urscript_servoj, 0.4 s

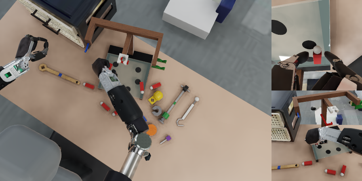R joints -83 -20 62 -56 66 -25 26, 499 -1 38, 50 0 -86, 0 100 0, 30, tips 23 20 161, 9 61 150, -2 34 79, -16 33 80, -26 24 71. L joints -37 48 -29 -88 8 33 27, 494 285 95, 80 -16 -58, 56 54 63, 0, tips -24 39 155, -10 47 144, 2 34 81, 17 32 80, 27 23 72. Camera 226 -231 1097, 21 8 -97, 39 -92 1
servoj([-1.4444, -0.3493, 1.0891, -0.9800, 1.1491, -0.4321, 0.4620]) # right
rq_move(181) # right
set_thumb([0.023, 0.020, 0.161]) # right
set_index([0.009, 0.061, 0.150]) # right
set_middle([-0.002, 0.034, 0.079]) # right
set_ring([-0.016, 0.033, 0.080]) # right
set_little([-0.026, 0.024, 0.071]) # right
servoj([-0.6392, 0.8378, -0.4987, -1.5279, 0.1327, 0.5815, 0.4798]) # left
rq_move(255) # left
set_thumb([-0.024, 0.039, 0.155]) # left
set_index([-0.010, 0.047, 0.144]) # left
set_middle([0.002, 0.034, 0.081]) # left
set_ring([0.017, 0.032, 0.080]) # left
set_little([0.027, 0.023, 0.072]) # left

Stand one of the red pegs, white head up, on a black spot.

servoj([-1.4434, -0.3494, 1.0894, -0.9800, 1.1500, -0.4323, 0.4611]) # right
rq_move(255) # right
set_thumb([0.023, 0.030, 0.158]) # right
set_index([0.009, 0.053, 0.148]) # right
set_thumb([-0.024, 0.038, 0.155]) # left
